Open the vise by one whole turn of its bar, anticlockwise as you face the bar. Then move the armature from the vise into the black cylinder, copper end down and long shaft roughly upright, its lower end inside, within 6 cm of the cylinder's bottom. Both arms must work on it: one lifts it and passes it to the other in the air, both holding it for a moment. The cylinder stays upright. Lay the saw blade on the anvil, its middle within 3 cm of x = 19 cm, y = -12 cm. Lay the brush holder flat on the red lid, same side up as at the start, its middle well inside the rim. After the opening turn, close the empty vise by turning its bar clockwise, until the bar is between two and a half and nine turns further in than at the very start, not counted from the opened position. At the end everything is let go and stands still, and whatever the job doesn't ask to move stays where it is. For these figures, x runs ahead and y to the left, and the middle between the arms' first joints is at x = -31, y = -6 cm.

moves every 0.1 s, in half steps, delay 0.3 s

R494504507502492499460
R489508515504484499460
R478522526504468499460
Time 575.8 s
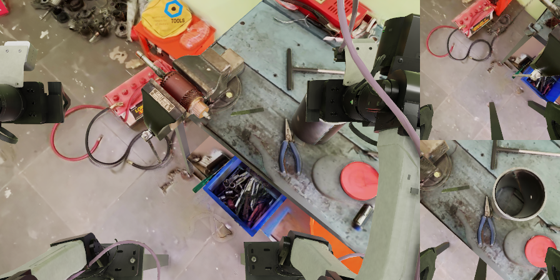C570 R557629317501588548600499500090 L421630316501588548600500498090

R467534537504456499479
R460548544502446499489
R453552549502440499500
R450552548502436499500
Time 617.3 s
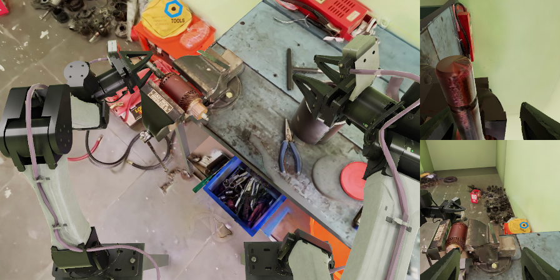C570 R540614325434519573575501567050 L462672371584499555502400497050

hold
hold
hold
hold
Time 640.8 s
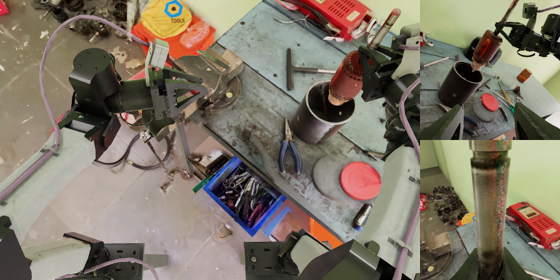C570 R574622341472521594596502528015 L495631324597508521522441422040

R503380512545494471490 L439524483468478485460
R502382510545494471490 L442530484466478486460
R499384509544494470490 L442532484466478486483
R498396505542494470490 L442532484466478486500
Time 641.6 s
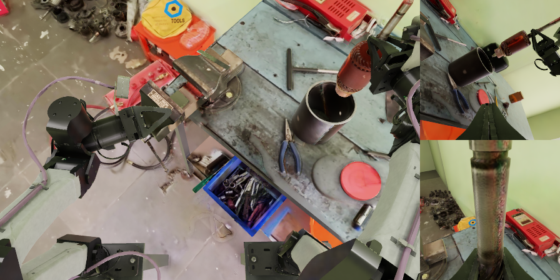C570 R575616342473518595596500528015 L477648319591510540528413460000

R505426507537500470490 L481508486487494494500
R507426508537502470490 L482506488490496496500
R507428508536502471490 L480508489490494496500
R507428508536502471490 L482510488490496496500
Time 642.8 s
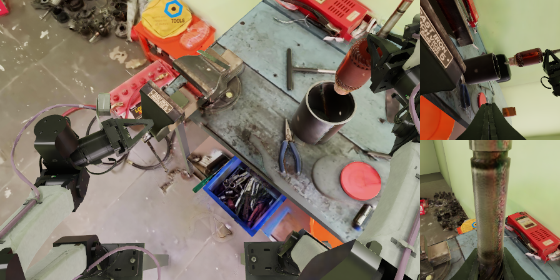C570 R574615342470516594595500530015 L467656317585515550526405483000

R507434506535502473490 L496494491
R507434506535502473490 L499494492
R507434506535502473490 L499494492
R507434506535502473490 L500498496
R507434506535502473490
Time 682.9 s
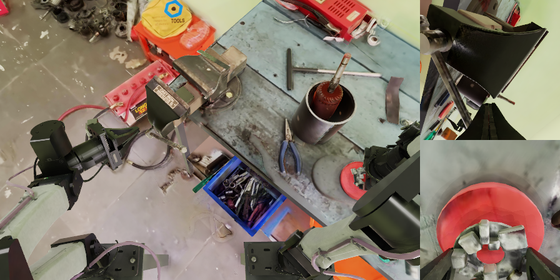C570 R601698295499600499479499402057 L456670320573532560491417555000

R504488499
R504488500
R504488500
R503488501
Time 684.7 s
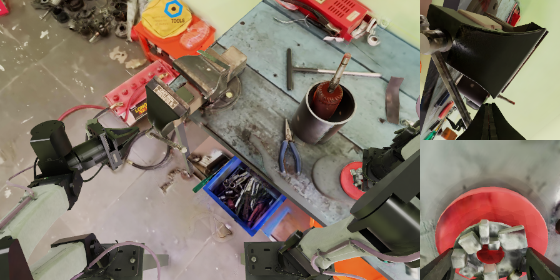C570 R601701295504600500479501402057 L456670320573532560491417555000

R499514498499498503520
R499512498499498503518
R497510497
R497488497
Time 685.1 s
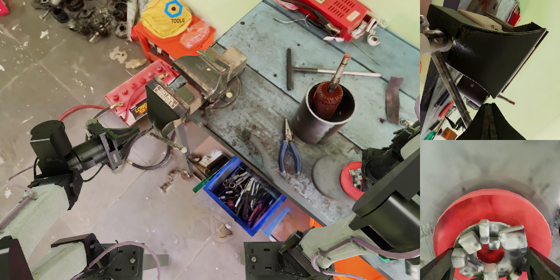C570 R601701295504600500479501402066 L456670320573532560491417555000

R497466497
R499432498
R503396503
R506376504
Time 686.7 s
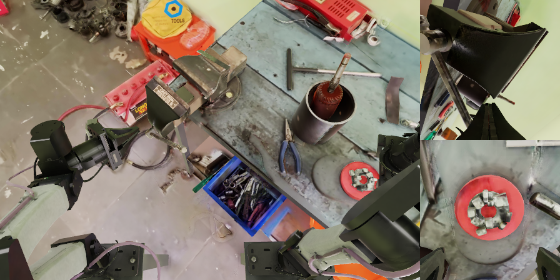C570 R601682295501600498479498402075 L456670320573532560491417555000

hold
hold
hold
hold
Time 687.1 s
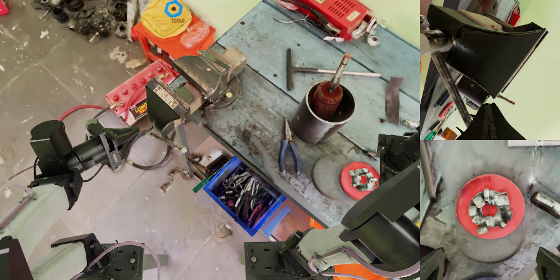C570 R601681296501600499479499402075 L456670320573532560491417555000

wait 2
L497500482495504498540
L494500468490506497540
L495498465490508497540
L489484468497508499521
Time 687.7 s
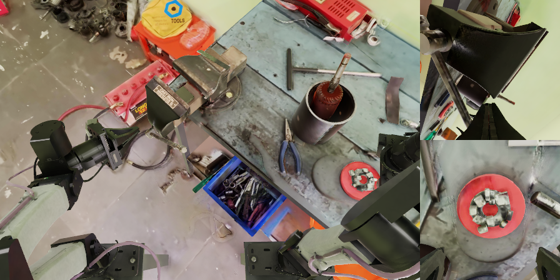C570 R601681296501600499479499402075 L455670320573533560491418556015

L480472471502506499513
L481470480504504500500
L493478488504504500500
L506492489501506497500
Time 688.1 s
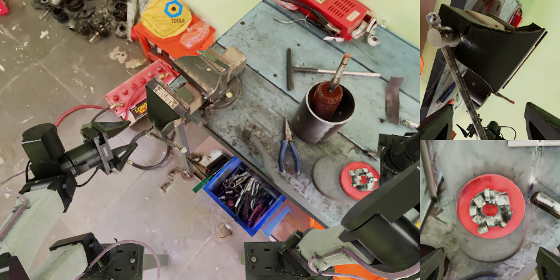C570 R601681295501600499479499402075 L451668317572534561490419557060

L507500491499506496500
L508498493501506497500
L508498493501506497500
L506498493501506497500
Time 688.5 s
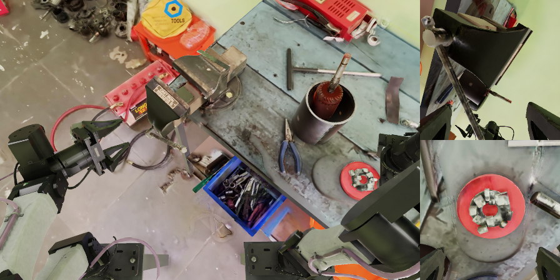C570 R601681295501600499479499402075 L450666316571533562490417555060

L506498493501506497500
L506498493
L503500497
hold
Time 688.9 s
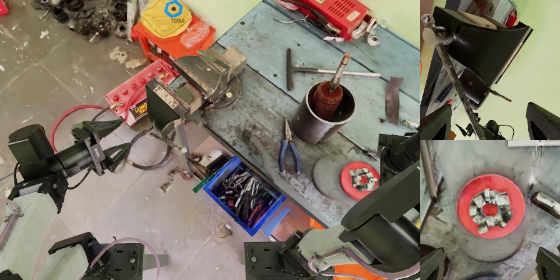C570 R601681295501600499479499402075 L450665316571533562490417555060

hold
hold
hold
hold
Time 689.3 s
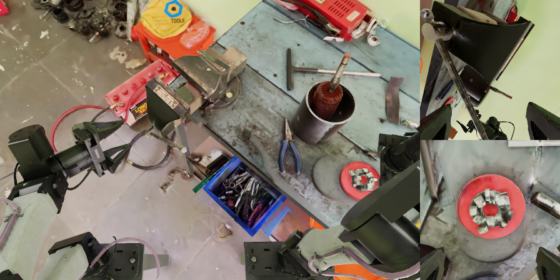C570 R601681296501600499479499402075 L451665315573532560491417555060

hold
hold
hold
hold
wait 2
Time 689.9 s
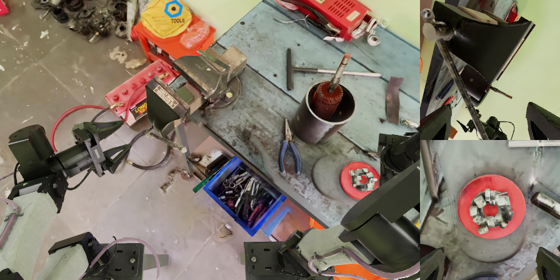C570 R601681296501600499479499402075 L451665315573532560491417555060

hold
hold
hold
hold
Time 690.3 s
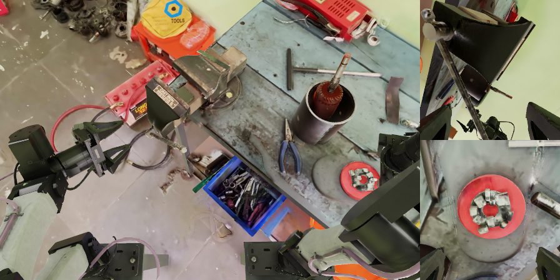C570 R601681296501600499479499402075 L451665315573532560491417555060

done
